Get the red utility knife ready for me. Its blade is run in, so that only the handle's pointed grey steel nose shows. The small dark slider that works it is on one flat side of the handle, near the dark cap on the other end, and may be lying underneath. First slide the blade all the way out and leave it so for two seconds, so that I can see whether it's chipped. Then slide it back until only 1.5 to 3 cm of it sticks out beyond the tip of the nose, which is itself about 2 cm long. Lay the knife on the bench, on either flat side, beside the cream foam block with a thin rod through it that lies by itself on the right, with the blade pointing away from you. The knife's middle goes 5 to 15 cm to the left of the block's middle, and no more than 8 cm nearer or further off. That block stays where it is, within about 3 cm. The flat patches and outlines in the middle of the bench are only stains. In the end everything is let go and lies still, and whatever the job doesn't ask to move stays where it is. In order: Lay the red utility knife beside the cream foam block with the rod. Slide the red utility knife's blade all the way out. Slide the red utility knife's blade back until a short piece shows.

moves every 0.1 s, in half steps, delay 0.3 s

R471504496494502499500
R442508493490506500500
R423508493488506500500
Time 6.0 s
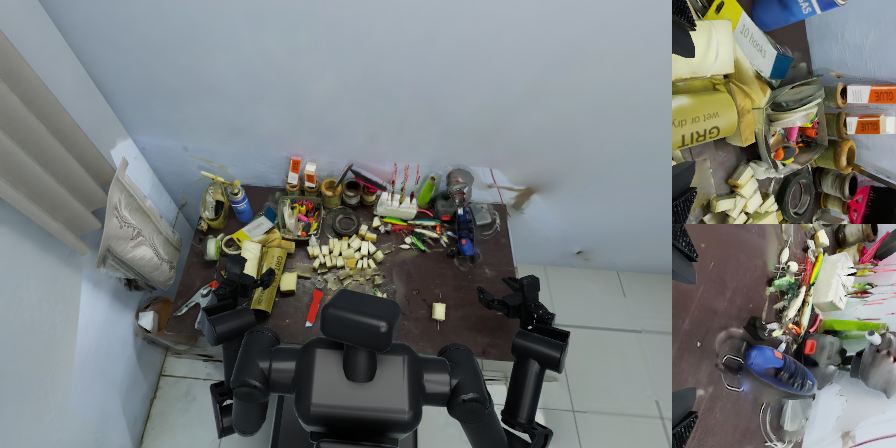C561 R629800365475558577595500531082e608778245 L438799382528558577594500466083e438791264

R448502496492502500500
R449500498494502499500
R440508496489506498500
R422506495490504500500
R449500498
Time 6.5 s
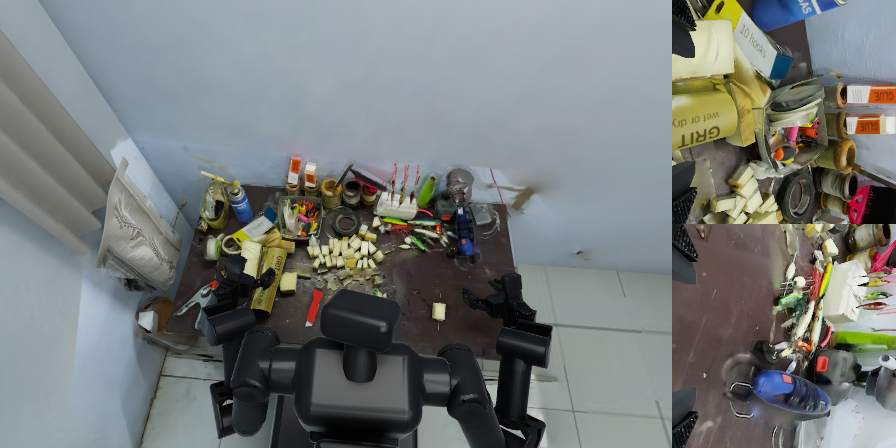C561 R617802364477564573596503527082e607779245 L438799382528558577594500466083e438791264

R449500498494502499500
R440508494494506499500
R449498500494502501500
R454502495488504500500e584454522
R487500496489510494500e588450521
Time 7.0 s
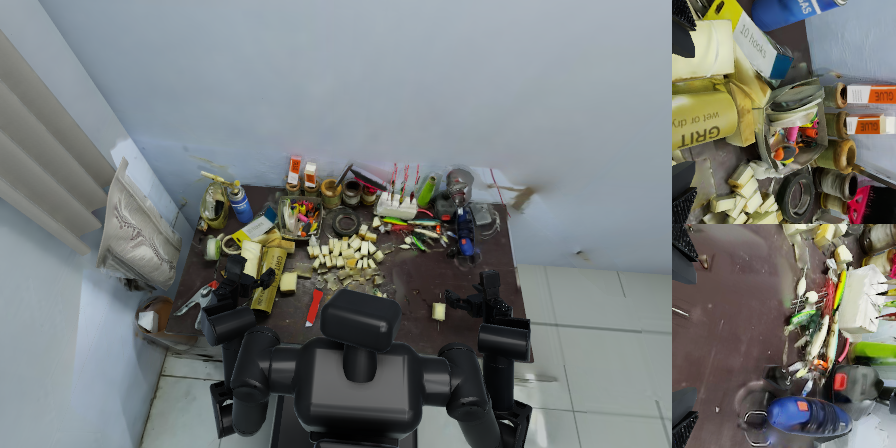C561 R603805362483571568598504521082e605783252 L438799382528558577594500466083e438791264

R457500490485510497500e573462538
R438496488484512499500e566466546
R421498483482514500500e576452544
R435500482482512500500e571448531
R432510475478512500500e569446537
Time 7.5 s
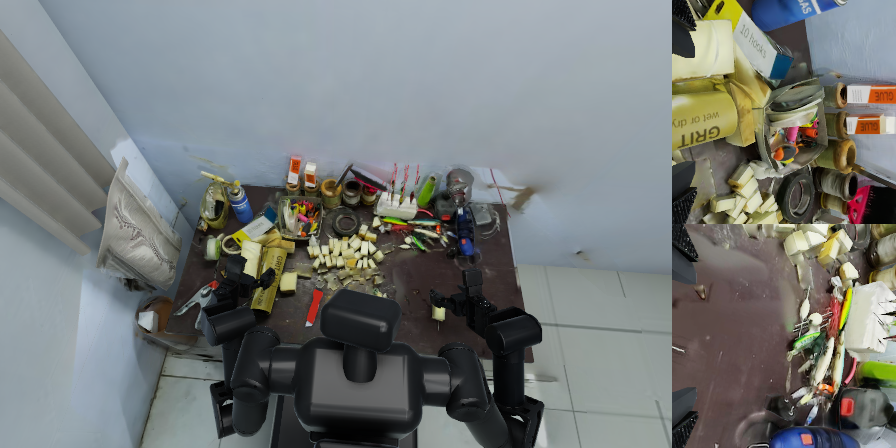C561 R593807362482573566598505521082e611780254 L438799382528558577594500466083e438791264

R428518478477512498500e552460547
R425520484484506499500
R447512492492500502500
R447508492492502500500e515488542
R440508494487506498500e515490562
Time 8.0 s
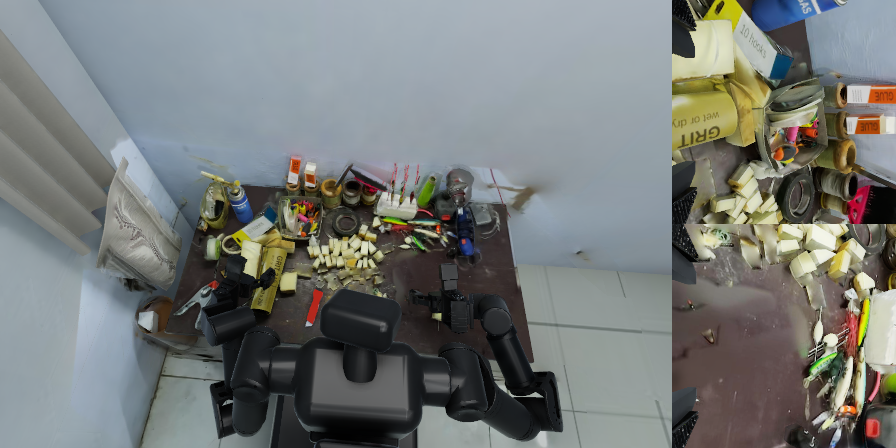C561 R576807359489582557599506510082e625771264 L438799382528558577594500466083e438791264

R422510489486504501500
R450506494492502500500
R446506495492502502500e493502548
R438508494490506500500e518466580
R426510488487504498500
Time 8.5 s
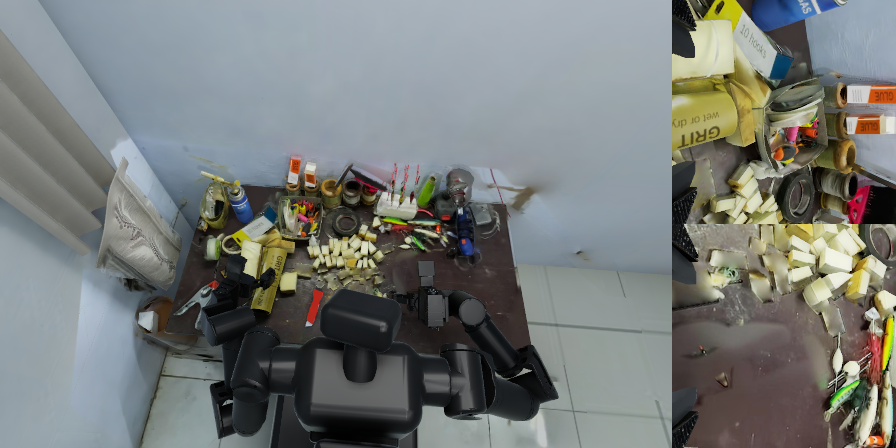C561 R561810357492587549600507505082e625771278 L438799382528558577594500466083e438791264

R455508491491500498500
R456508493491500498500
R442510493489506498500
R433510493489506496500
R458508494493502497500
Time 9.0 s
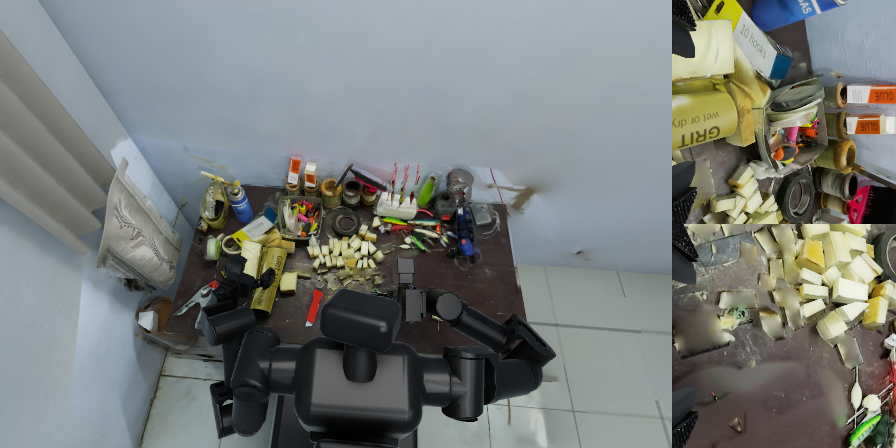C561 R546811356493591541600508500082e627764297 L438799382528558577594500466083e438791264

R460506496493502497500
R442510493489506498500
R432508495489506498500
R461506498493504497500
R459506500493504497500e452478546
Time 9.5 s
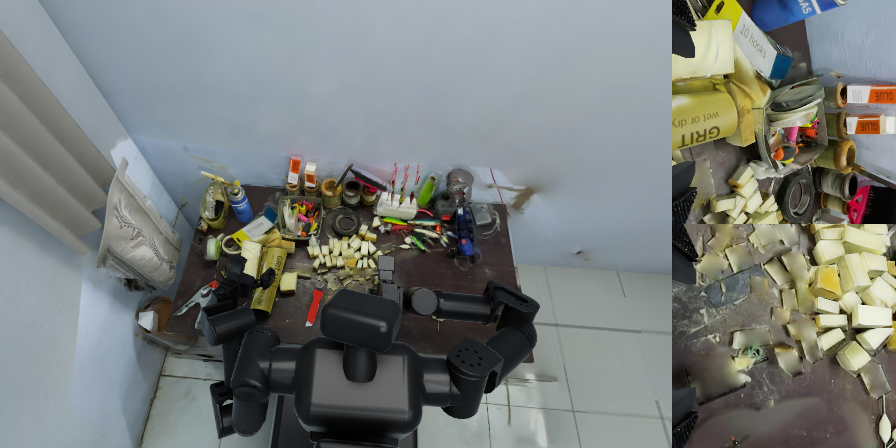C561 R532814353495594532600507493082e620753319 L438799382528558577594500466083e438791264

R442508495489506498500e435480554
R430508498490506500500
R457506500494504499500
R457506498492506500500e451484530
R442508495489508498500e433482534
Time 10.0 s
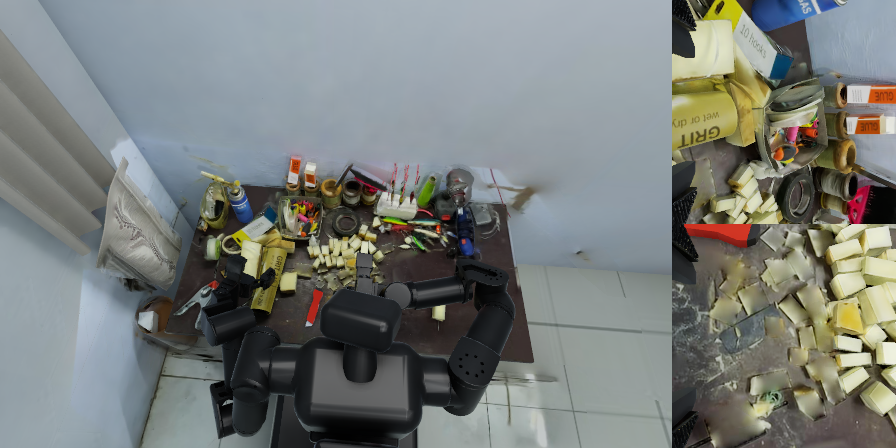C561 R516815352497597524599506488082e604747336 L438799382528558577594500466083e438791264

R433506499491506498500
R457506500494504499500
R455506499492506502500
R440510494488508500500e435482519
R433508493488508500500e425474521
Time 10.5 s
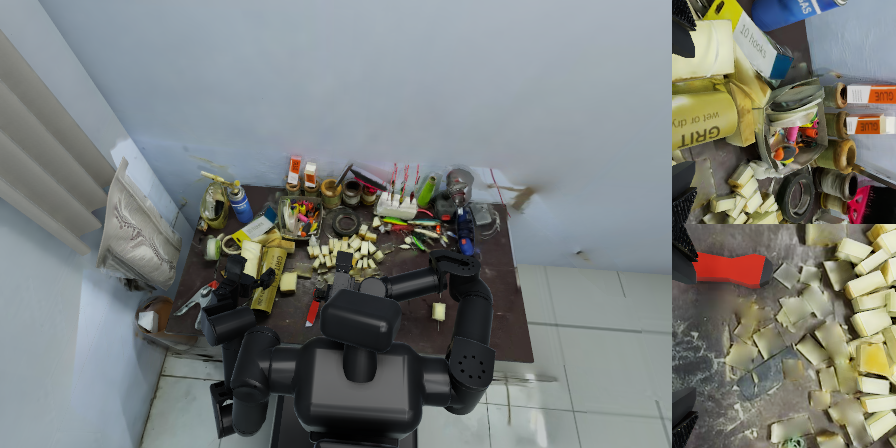C561 R502817350499599515599504484082e588746343 L438799382528558577594500466083e438791264

R459504508496506499500
R466506505496504499500
R463506499494504499500e458484506
R464504495494504499500e460482506
R475500505
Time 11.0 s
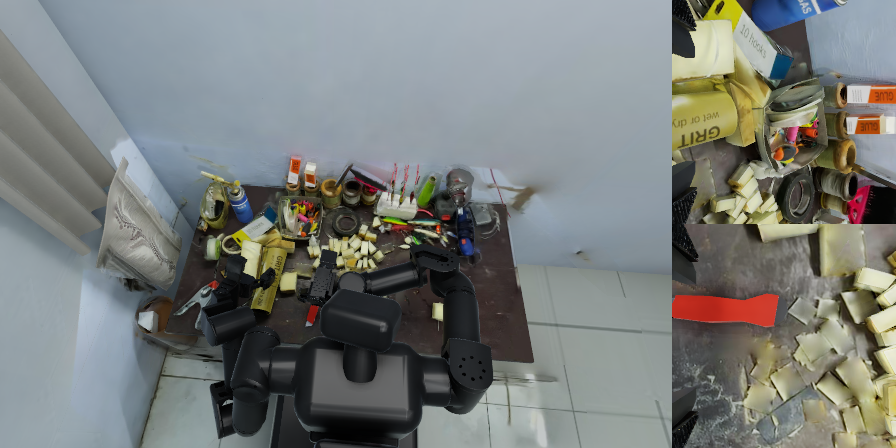C561 R489819349499600507598502478082e574744346 L438799382528558577594500466083e438791264

R480502502498502500500
R484504501496502501500
R486502501
R485502497498502500500
R487502495e497566474
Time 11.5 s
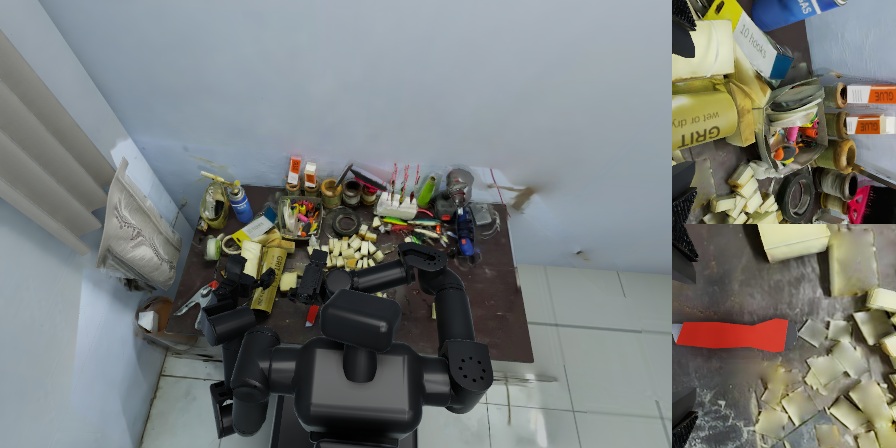C561 R482820348500600503597501476082e567744346 L438799382528558577594500466083e438791264

R485506489492502502500
R489502496495502505500
R494500499
hold
hold
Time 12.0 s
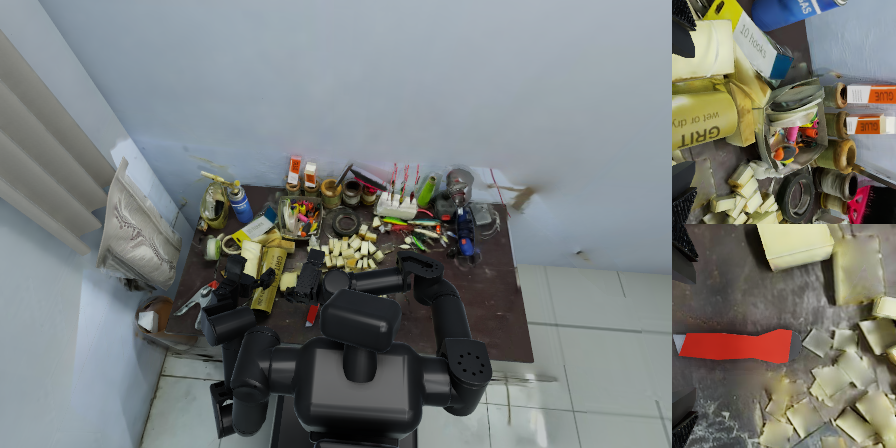C561 R479820348499600501597501475082e565752343 L438799382528558577594500466083e438791264

hold
R509516506500502498463
R518530511500502498463
R523536512499502496467
R518530509499502496479e504474511
R511524506500500498494e499466515
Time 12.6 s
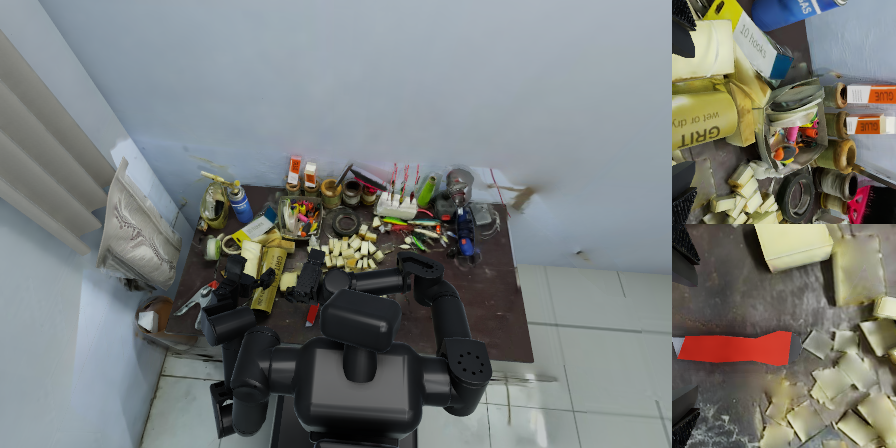C561 R480822348498600500596502474073e566753343 L438799382528558577594500466083e438791264

R511518512
R505516505
R502514502
R502512500
R502512498e495490505
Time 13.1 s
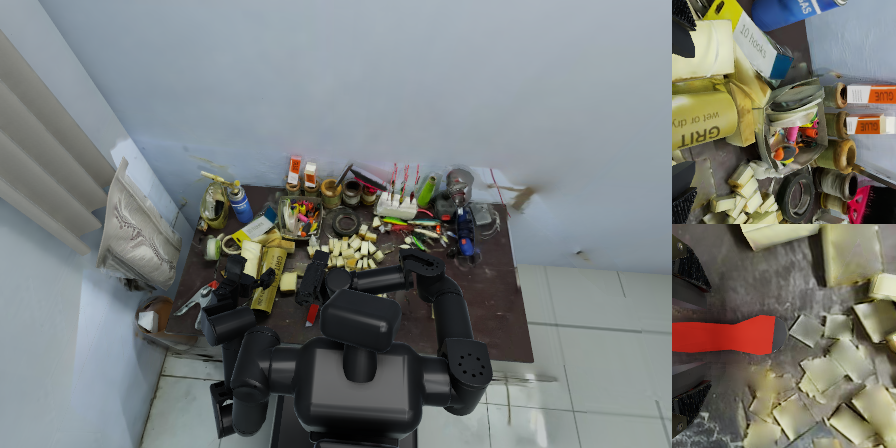C561 R483829350500600500596500473046e567750344 L438799382528558577594500466083e438791264

R500512498e495490505
R503510504
R503508504
R500504502
hold
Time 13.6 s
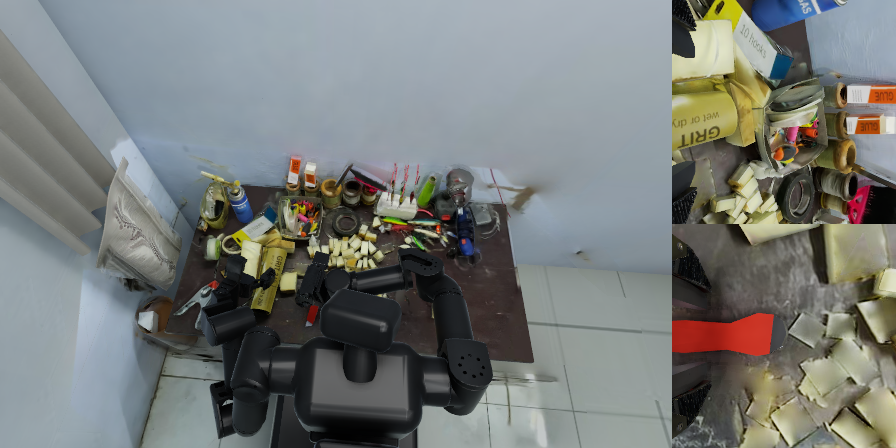C561 R483831350500600500596500473046e567749344 L438799382528558577594500466083e438791264

hold
hold
R500502498500500500460 L500500500500500500460
R500502498500500500460 L500500500500500500460
R500500500500500500462 L500500500500500500460
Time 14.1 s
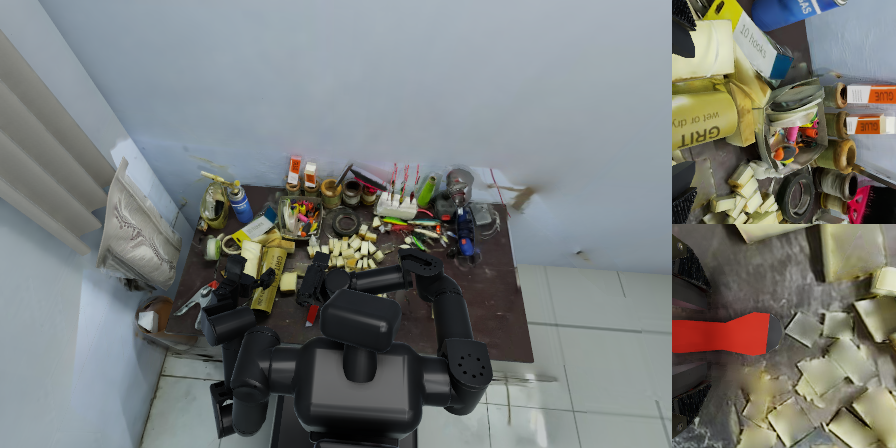C561 R483832350500600500596500473046e567749344 L438799382528558577594500466083e438791264

R502500500500500500474 L500500500500500500460
R502500500500500500474 L500500500500500500460
R500500500500500500474 L500500500500500500462
L500500500500500500475
L500500500500500500491
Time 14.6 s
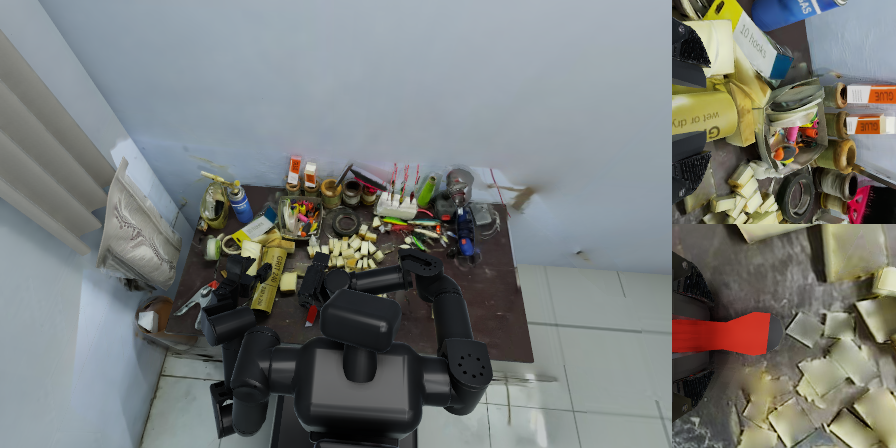C561 R483832350500600500596500473026e566750344 L438799382528558577594500466031e438791264

hold
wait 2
R507470503505496503490 L520492498504508497500
R511440504507492507490 L538486494505516493500
R506450507507494505490 L527492494503510495500
R512468508512490508490 L525490495503510495500
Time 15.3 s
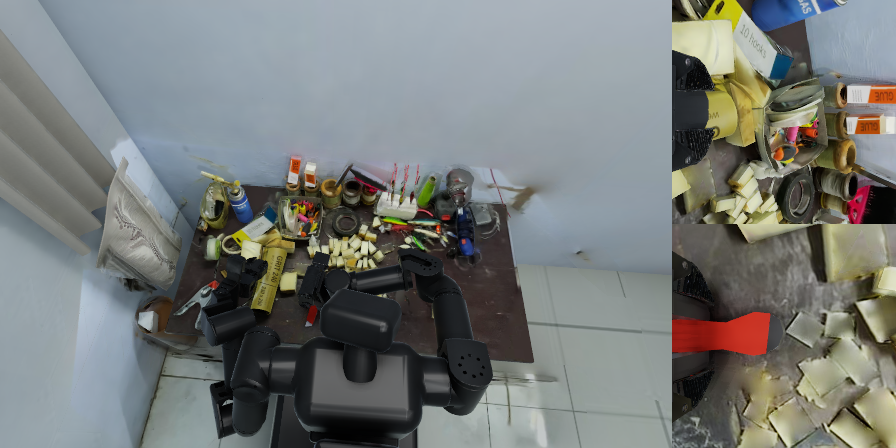C561 R483831350500600500596501473026e567749344 L439799382529557577594500465000e438791264

R524470509519482513490 L542484494505516493500e488494490
R531470510522476516490 L545482493507518493500e485492487
R530472506522474518490e572458502 L543482491507518493500
R532474506522476518490e573458496 L543484491505518493500
R535472509524476516490 L543486491505518493500
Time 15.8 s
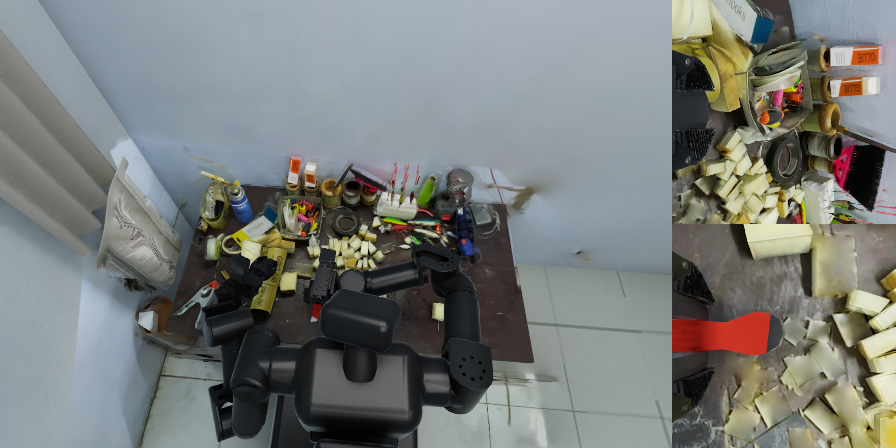C561 R487821353490599512598512485026e578744346 L449795380542552574588496453000e437791262

R534474505524476516490 L545484493504518491500
R532472506524476516490 L547484492504518491500e478492494
R531474504522476516490 L548482494507518493500e473490495
R532474506522476516490 L543486491507520493500
R534474507522476516490 L545488491504520491500
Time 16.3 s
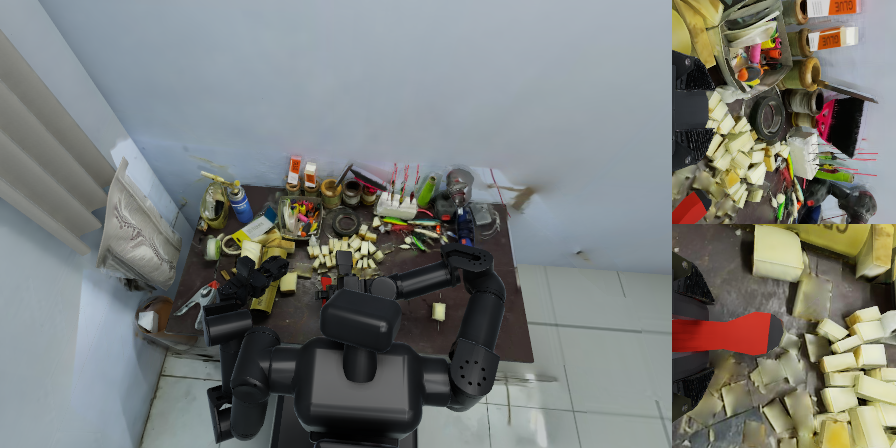C561 R493815356471592527596528508026e595736344 L459791378556545569580493440000e437790261

R534474507522476516490e576490450 L545486493505518493500
R534476507522478516490e572494445 L548482494507518493500e477494507
R532476506522478516490 L547482492506520491500e473492506
R532476506522478516490 L545486491505520493500
R533474510522478516490 L545486493505518493500
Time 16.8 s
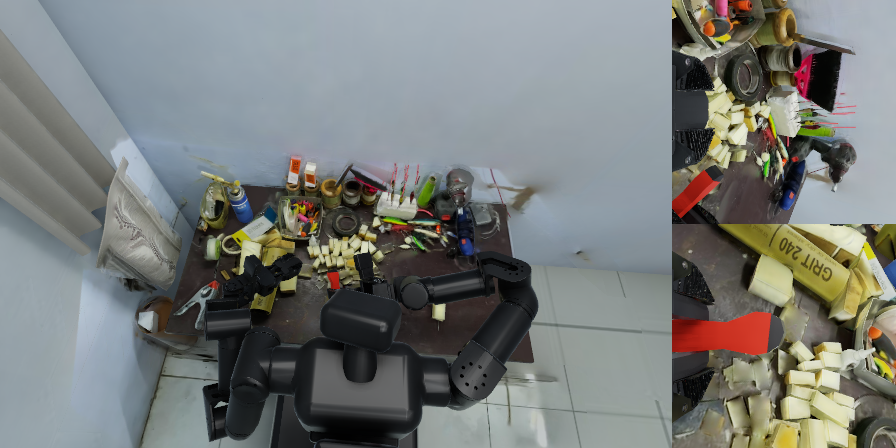C561 R501808359450578537585538536026e615731334 L472787376570537561568491427000e433789262

R533476510522478516490 L547482492506518491500
R533476512522480516490 L547482492506520491500
R535478511522480516490 L547482492507520493500e478496521
R535476513522480516490 L547482492507518493500e476496523
R536476515522480516490 L547484492505518493500
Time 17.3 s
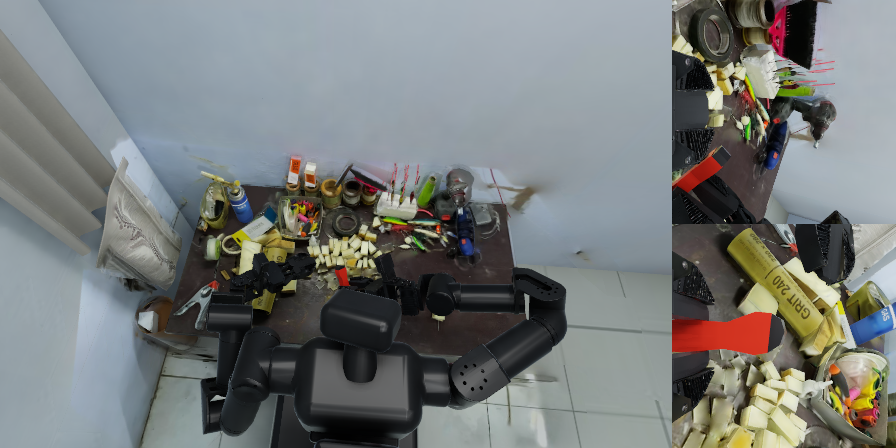C561 R508801360430560538567540562026e630728318 L484782374582528549554491416000e430789265

R534474516522480518490 L547484492504520491500
R533478514522480516490 L547480492506520491500
R533478514522480516490 L546482495507518493500
R534476516522480518490e506518480 L547482492507520493500
R536478517522480518490e502520489 L547482492507520493500
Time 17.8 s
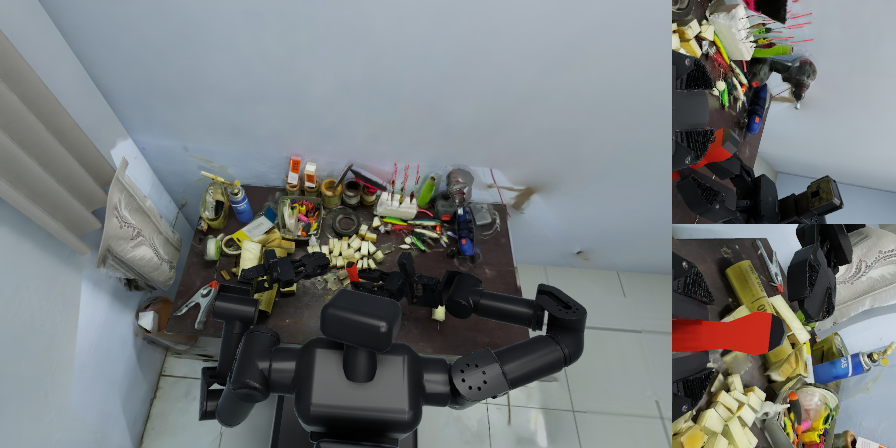C561 R516793363414540531545534582026e638728305 L496778372592519535537492408000e427789271

R537476519522480518490 L547482492506518491500
R534476518524480518490 L547480492506518491500
R532476516524480516490 L547480492506520491500e502502540
R532478516524480516490 L547480492506520491500e502502542
R532476516522482516490 L545486493505516493500
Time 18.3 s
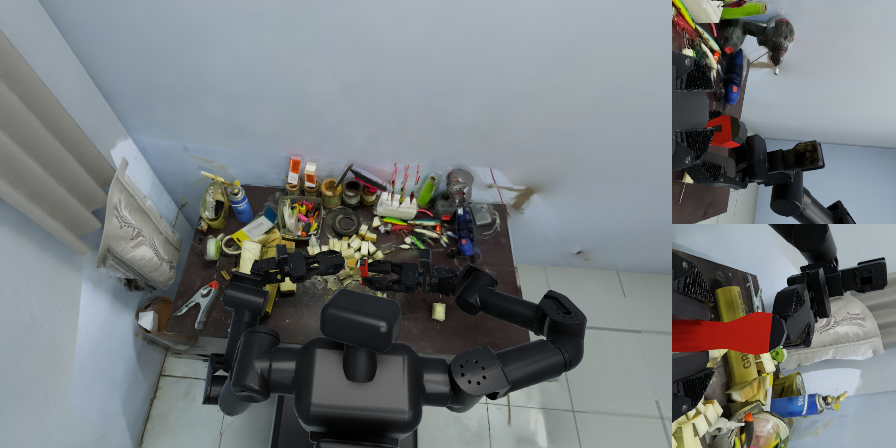C561 R524786365403517516519519596026e638732303 L509773370598510519520496402000e428791280

R527482515519484514490 L542488494505514495500
R521486514515488511490 L532488496503510495500
R510494510507494505490 L526494499502506498500
R503498505 L522496500
R500496500 L518498500
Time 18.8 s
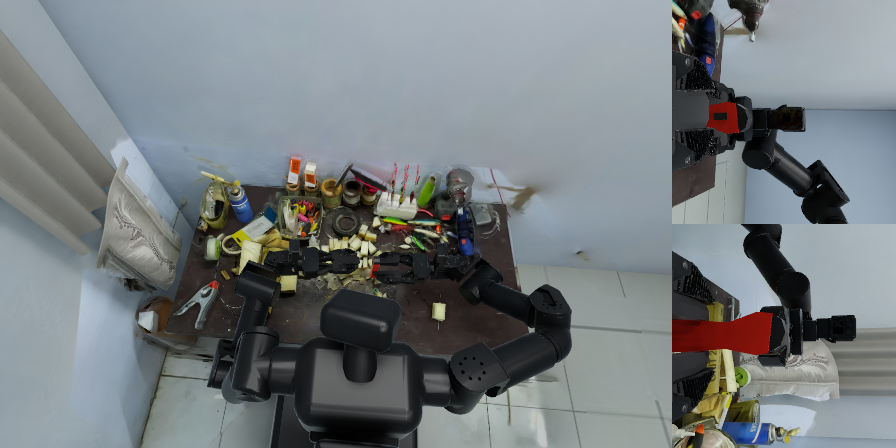C561 R531780367400501499499502600026e635736308 L520769368600503505505499400000e430792288

R500496500 L515498501
R500496500 L515500501e494496509
R500496500 L513498502502502500500e492496510
R500496500 L512500498
R500496500 L512500500
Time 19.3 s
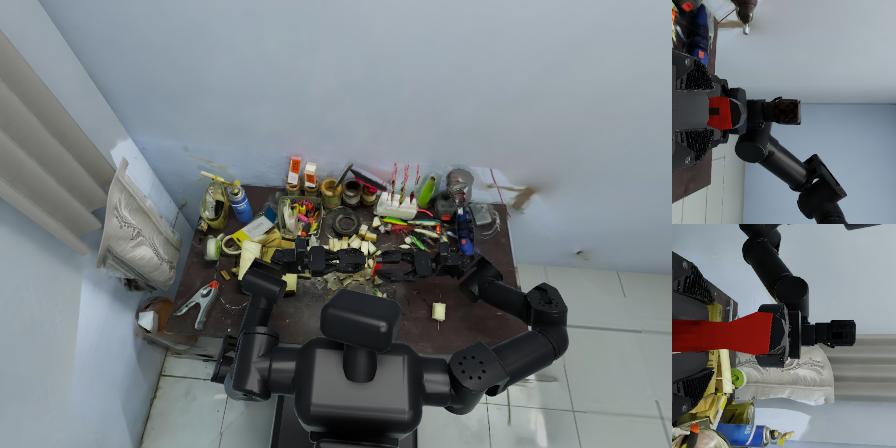C561 R532780368400501498498501600026e634738310 L525768368600502503503500400000e432792291

L508500500
hold
hold
hold
hold
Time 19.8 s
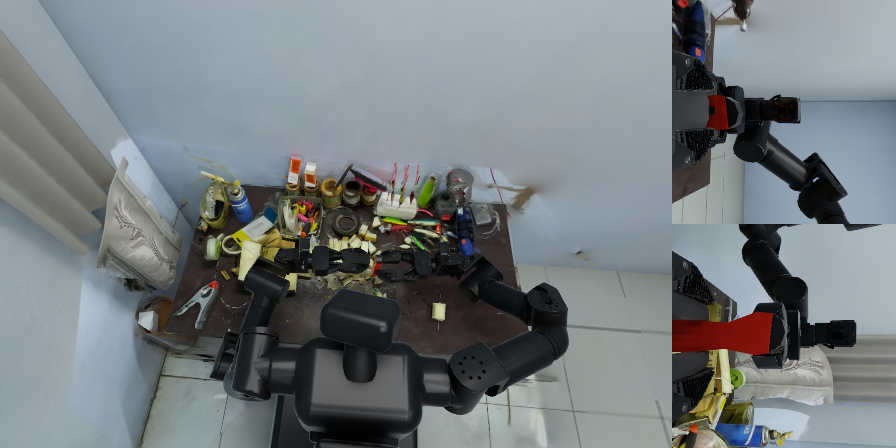C561 R532780368400500498498500600026e634737309 L527768368600502502502500400000e432792292

L502496502
L506492499
L508490498
L505492497
L504492497
L505490497
L507488496
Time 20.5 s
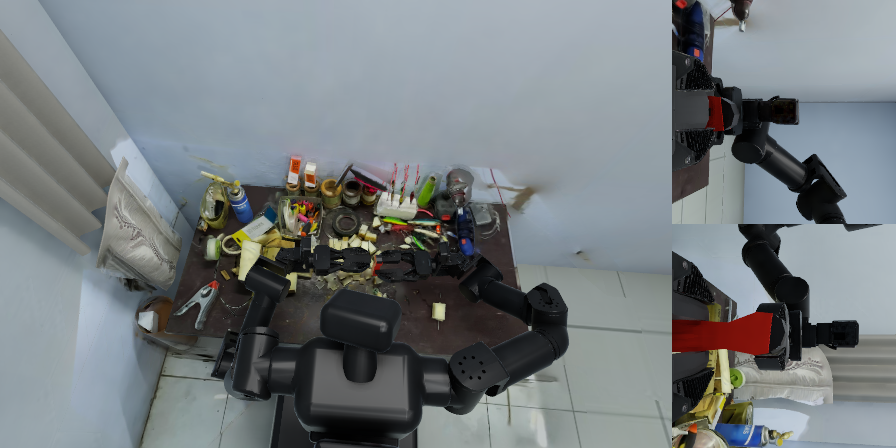C561 R532780368400500498498500600026e634737309 L528767368600502502502500400000e432792293

L505490497e489496504
L505492497e489496504
L505494497
L507494496
L507496496
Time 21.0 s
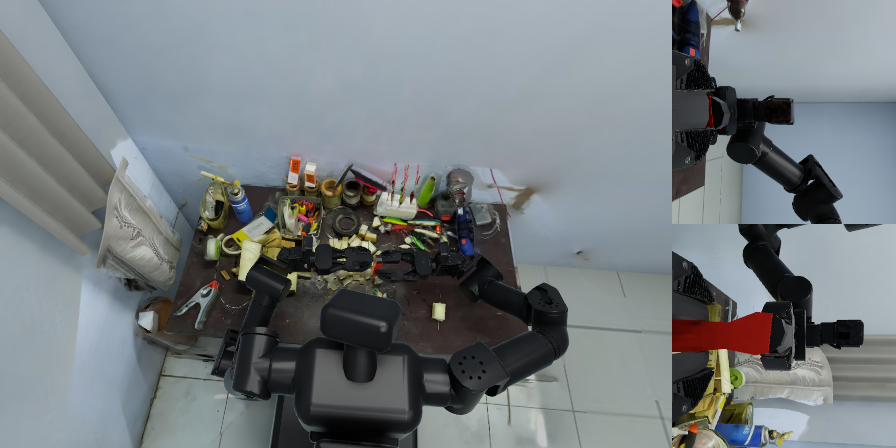C561 R532780368400500498498500600026e634737309 L529765368600502503503500400000e432791294

L510498498
L510498498
L508500498
L500500500
L500500500
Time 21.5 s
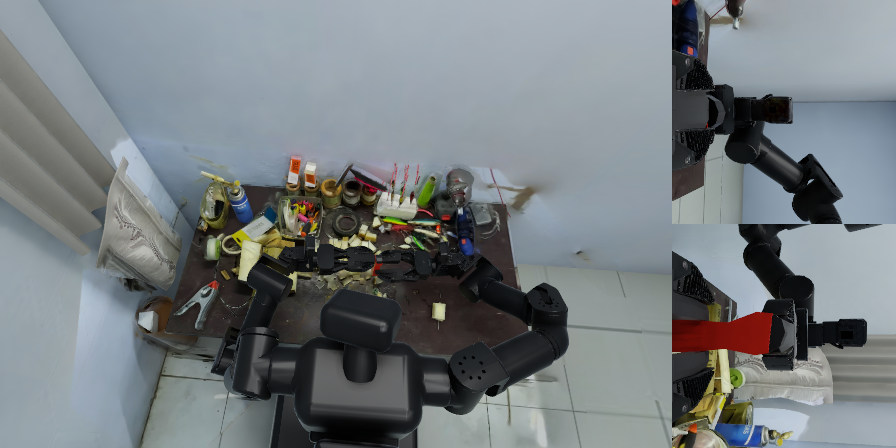C561 R533780368400500498498500600026e634737309 L531764368600502502502500400000e432791295

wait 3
L500506500
L500514498
L500526498
L501534496
L501538496
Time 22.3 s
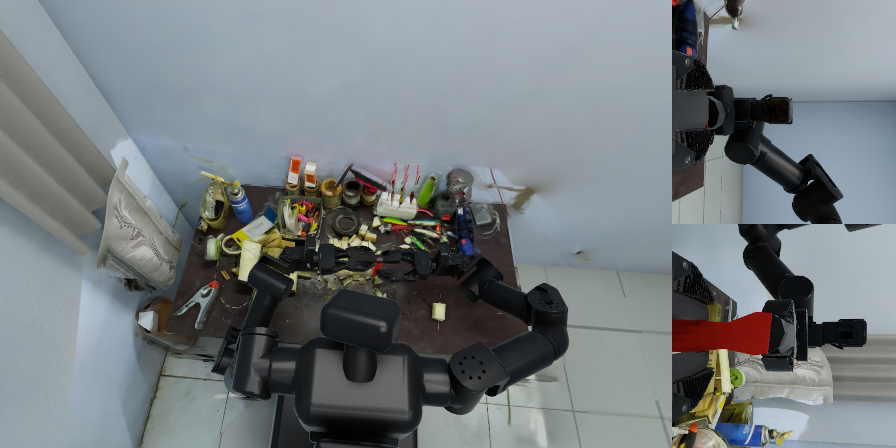C561 R533780368400500498498500600026e634737309 L531765368600502502502501400000e432791295

R500496502 L500546498
R500496502 L500548498
R498496502 L501548496
R498496502 L501548496
L501546496
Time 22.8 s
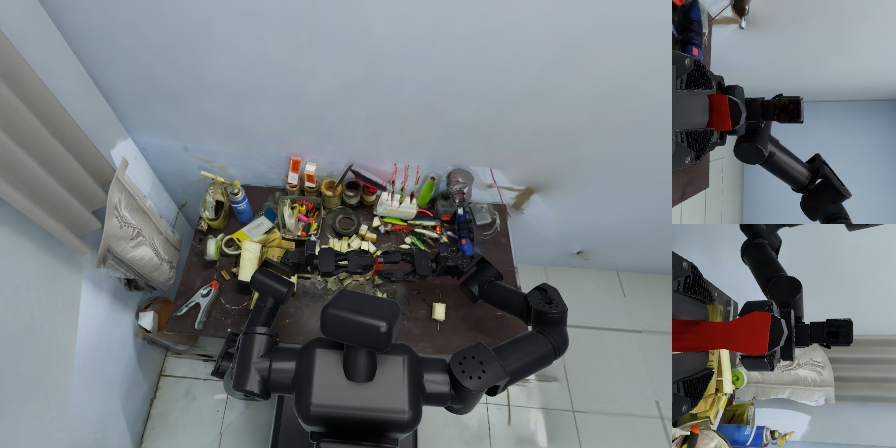C561 R533780368400501498498500600026e634737309 L531771368600501502502502400000e432792292

L501548496e492498489
R498496500 L501548494e490498490
R498496498 L498550492
R498496498 L496544493
R498496498 L499538494
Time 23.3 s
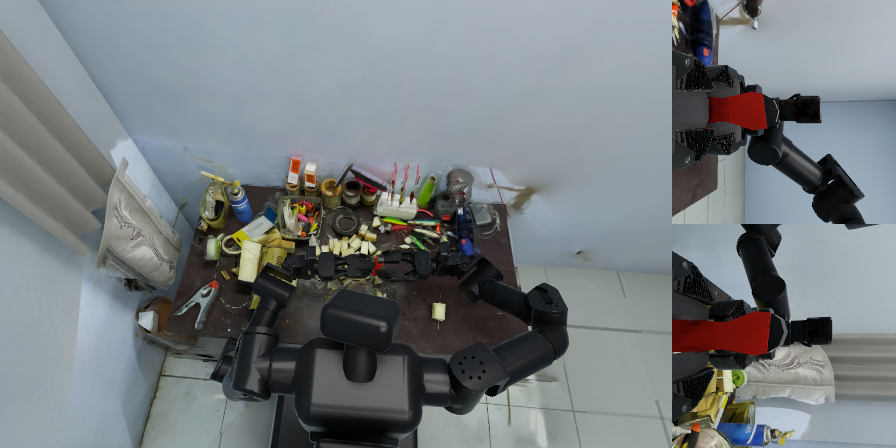C561 R533780368400501498498500600026e634737309 L531779368600500503503502400000e432792289

R498496500 L499526496
L499524496
L499524496
L501526496
L501526496
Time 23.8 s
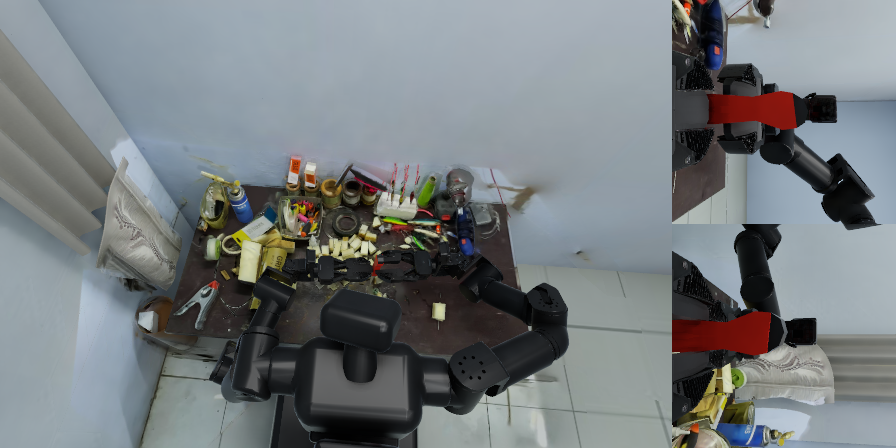C561 R533780368400501498498500600026e634737309 L531785368600501502502502400000e431792288

L501530494
L499532494
L499530496495500505500
L499528496495500505500
L499528496495500505500
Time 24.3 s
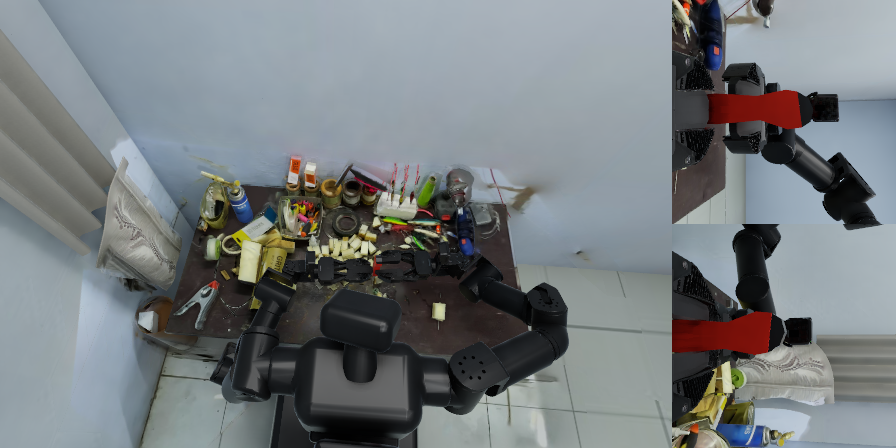C561 R532780368400501498498500600026e634738310 L531787368600499502502503400000e432792288

L499526496495500505500
L500500500500500500500
hold
hold
L500508498
